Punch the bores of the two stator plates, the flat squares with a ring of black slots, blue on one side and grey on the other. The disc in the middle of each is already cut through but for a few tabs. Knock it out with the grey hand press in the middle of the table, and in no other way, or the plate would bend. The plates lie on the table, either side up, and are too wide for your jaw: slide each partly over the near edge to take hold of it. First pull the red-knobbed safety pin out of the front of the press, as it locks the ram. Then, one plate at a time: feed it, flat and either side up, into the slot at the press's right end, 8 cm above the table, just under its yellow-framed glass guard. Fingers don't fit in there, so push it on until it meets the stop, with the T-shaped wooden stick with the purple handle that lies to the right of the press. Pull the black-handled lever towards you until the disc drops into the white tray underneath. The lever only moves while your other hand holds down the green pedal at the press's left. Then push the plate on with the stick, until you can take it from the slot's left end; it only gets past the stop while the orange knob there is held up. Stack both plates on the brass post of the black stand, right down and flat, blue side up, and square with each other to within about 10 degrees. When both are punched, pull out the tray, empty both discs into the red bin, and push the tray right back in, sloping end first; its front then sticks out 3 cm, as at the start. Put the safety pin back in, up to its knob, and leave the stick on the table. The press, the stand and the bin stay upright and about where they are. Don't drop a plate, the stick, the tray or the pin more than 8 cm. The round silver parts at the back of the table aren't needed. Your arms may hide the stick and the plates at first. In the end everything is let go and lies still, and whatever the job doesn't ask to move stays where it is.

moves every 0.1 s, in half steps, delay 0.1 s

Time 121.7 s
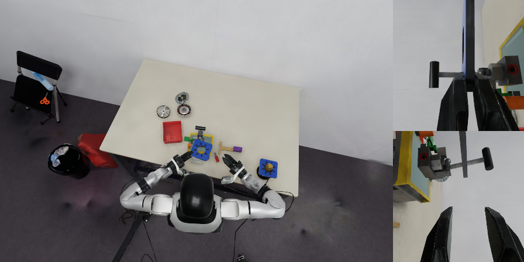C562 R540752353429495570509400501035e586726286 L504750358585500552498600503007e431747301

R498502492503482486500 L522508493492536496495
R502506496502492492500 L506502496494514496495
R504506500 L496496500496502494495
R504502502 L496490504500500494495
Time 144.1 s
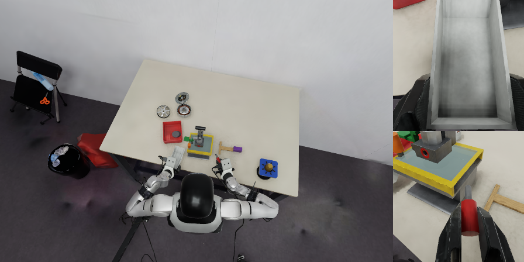C562 R535771355468529590594499534017e585741288 L479788354526566571594499466060e436758293

L591506476500516500490
L577508479500510502490
L565510480498506500490
L561508482
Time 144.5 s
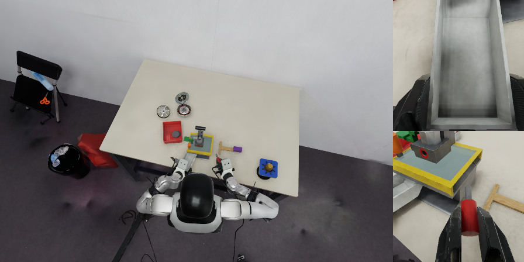C562 R536771355468529590594500533017e585741288 L494789352532566569591499459060e445765297

L541504485
L523500487
L509496489
L511494489
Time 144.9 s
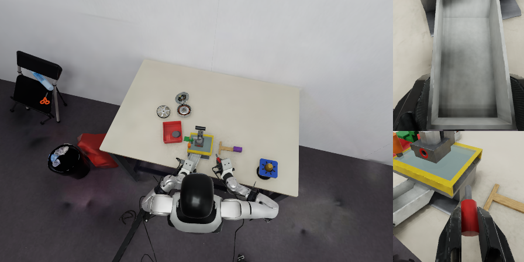C562 R536771355468529590594500533017e585741288 L499791351531567568591500458060e450767299

L511494489
L511494489
L509494491
L508496494
L506498496
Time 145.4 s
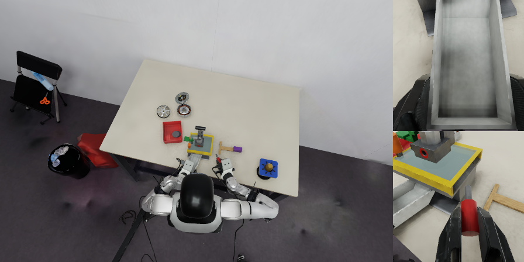C562 R536771355468529590594500533017e585741288 L500790350532566568591499457060e450767299

hold
hold
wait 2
L504502508500496500490
L509502513500492500490
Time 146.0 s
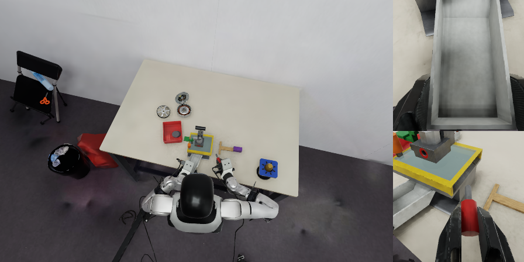C562 R536771355468529590594500533017e585741288 L500790350533566568590499457060e451768299

L511506517500488502490
L509508519498486502490
L511510519498484502490
L511510521498482502490
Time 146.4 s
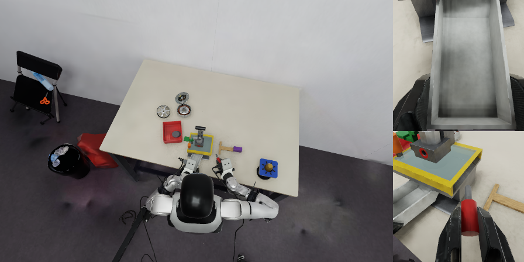C562 R536771355468529590594500533017e585741288 L503790353529565570593498463060e455769300

L513510523500480504490
L514508527500480504490
L516508533500484502490
L514508535500488502490
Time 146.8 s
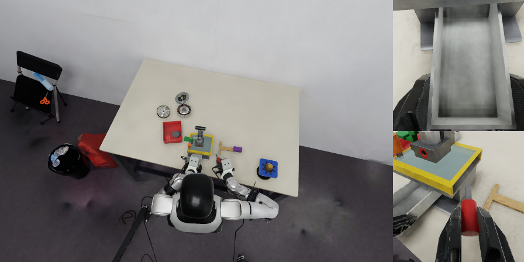C562 R536771355468529590594500533017e585741288 L506791357520565573597498475060e462771302

L512508539500490502490
L511506543500492502490
L509506542
L508506538
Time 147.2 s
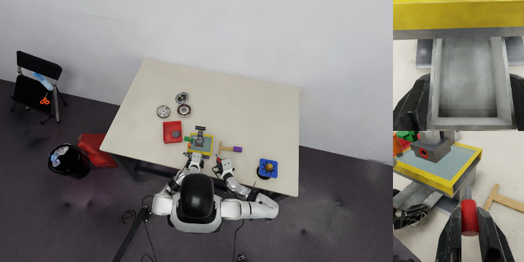C562 R536771355468529590594500533017e585741288 L508792364515565574598499480060e466770307

L506506528
L503504524
L501502514
L501500510
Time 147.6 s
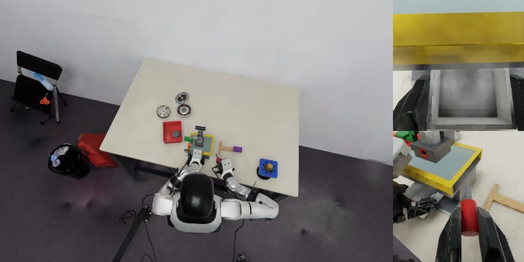C562 R536771355468529590594500533017e585741288 L509793369515566574598499481060e468769310

L500498506500498500524
L500498506500498500524
L500496506500500502519
L500496504
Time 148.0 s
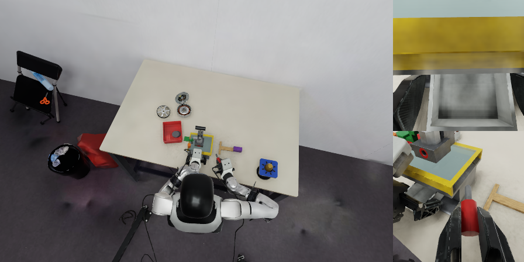C562 R536771355468529590594500533017e585741288 L509793369515566574598499482081e468768310

hold
hold
hold
hold
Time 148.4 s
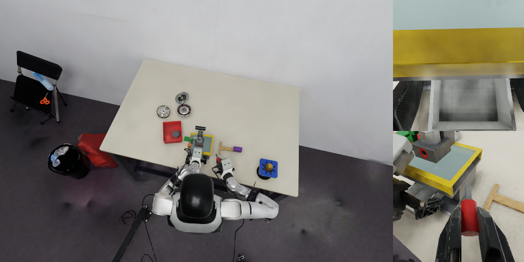C562 R536771355468529590594500533017e585741288 L509793369514566574598499481082e468768310

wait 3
L499484486504508498500
L496470470506518498500
L491450452512530495500
L484442443518536493500
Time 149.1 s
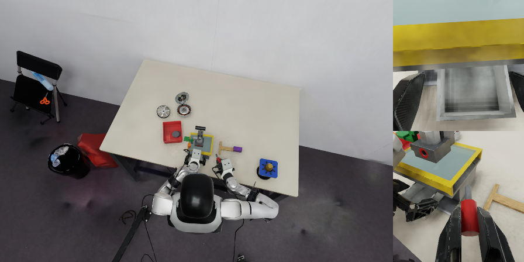C562 R536771355468529590594500533017e584742288 L508789366521563574596500473082e462768307

R478496501500502500490 L457444447531532486500
R456492503500506500490 L437448454545526477500
R426492503498508500490 L408438476547520477500
R414494501498510498490 L401424492543522479500
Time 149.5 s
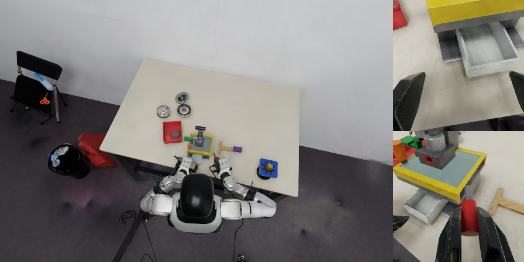C562 R531770357471528591595502530017e582746291 L496785357534552578592500460082e446764297

R416500509496518496490 L393416519533520482500
R429506516496526494490 L390420535525518486500
R443514522494532492490 L403434552517516491500
R453516525493536490490 L417448559512514495500
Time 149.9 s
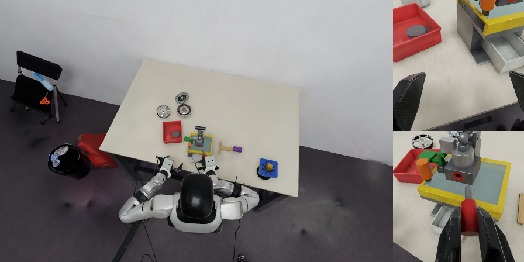C562 R515768359481528594598504518017e568760304 L478775359548537580586499449082e430749285

R467514524492536493490 L450468541506508498500
R475514522490534493490 L471486520
R485510519492524495490e434520502 L488494505
R491504519496512496490e453516493 L488494503
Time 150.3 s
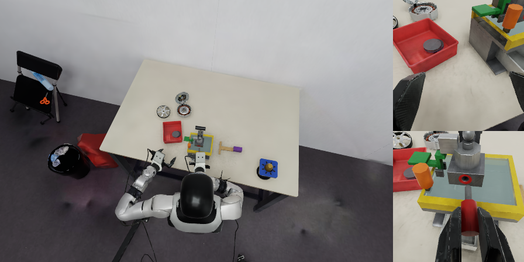C562 R509771364502534594600502497017e553765310 L471771365553533578583499444082e428745287

R501496514502506496490 L490494503
R498492508 L490494503
R492494500 L492496502
R490494499 L494498502
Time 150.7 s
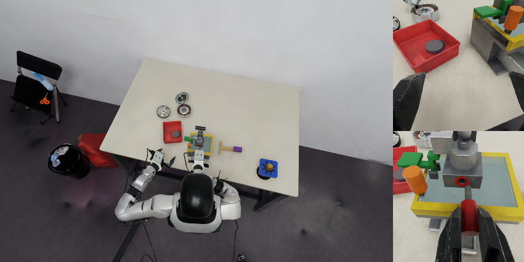C562 R511772366509536593600500491017e548767309 L470770365553533578583499444082e428745286

R490494499
R490494499
R492494498
R494496498
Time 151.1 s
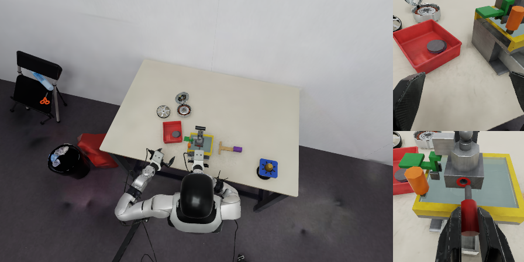C562 R510771366508535593600500491017e548767309 L469770365553533578583500445082e428745286

R496496498
R496496498
hold
hold
